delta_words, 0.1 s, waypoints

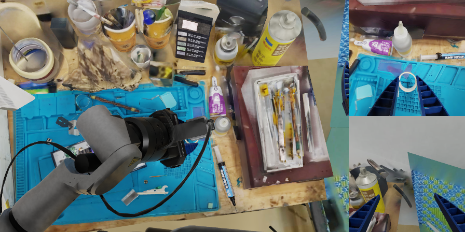R 377 779 246, -16 24 96, 99 -3 17, 102. L 36 979 137, 55 82 14, 26 0 -97, 31. Camera 1027, 0 98 19, 100 0 0

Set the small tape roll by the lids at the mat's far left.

L up 6 away 2 tipaway 0 close 4
